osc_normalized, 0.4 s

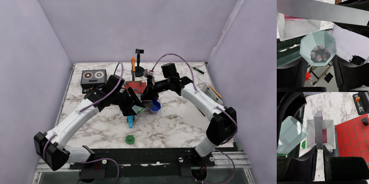R 285 3 250, -8 93 -35, 98 1 -21, 12. L 200 25 271, 21 -70 -69, 32 -62 72, 54. Camera -158 45 954, 56 -2 -83, -2 -100 2

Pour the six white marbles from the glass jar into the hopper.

[0.000, 0.000, 0.000, 0.000, 0.000, 0.000, 1.00, 0.019, 0.012, 0.024, -0.074, 0.106, 0.019, 0.68]
